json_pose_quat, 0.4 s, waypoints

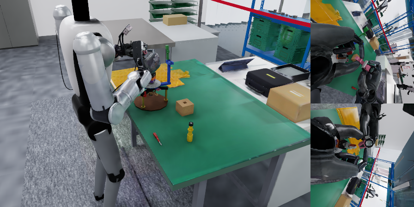R 345 -15 335, 11 99 8, 94 -13 31, 29, tips 70 132 66, 40 133 143, 26 99 68, 2 107 72, -20 113 68. L 347 17 329, 15 -98 -9, -93 -10 -36, 8, tips 44 -127 76, 7 -121 141, -8 -97 68, -29 -99 69, -49 -97 67. Camera -161 -1176 768, 38 77 -51, 90 -44 0
{"right": {"position": [0.345, -0.015, 0.335], "rotation": [0.399, -0.426, -0.527, -0.618], "gripper": 0.029, "thumb": [0.070, 0.132, 0.066], "index": [0.040, 0.133, 0.143], "middle": [0.026, 0.099, 0.068], "ring": [0.002, 0.107, 0.072], "little": [-0.020, 0.113, 0.068]}, "left": {"position": [0.347, 0.017, 0.329], "rotation": [0.338, 0.461, -0.579, 0.582], "gripper": 0.008, "thumb": [0.044, -0.127, 0.076], "index": [0.007, -0.121, 0.141], "middle": [-0.008, -0.097, 0.068], "ring": [-0.029, -0.099, 0.069], "little": [-0.049, -0.097, 0.067]}}

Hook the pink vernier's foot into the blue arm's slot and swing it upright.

{"right": {"position": [0.345, -0.015, 0.334], "rotation": [0.398, -0.422, -0.532, -0.617], "gripper": 0.000, "thumb": [0.062, 0.135, 0.058], "index": [0.040, 0.126, 0.139], "ring": [0.002, 0.107, 0.071]}, "left": {"rotation": [0.338, 0.461, -0.579, 0.581], "gripper": 0.000}}
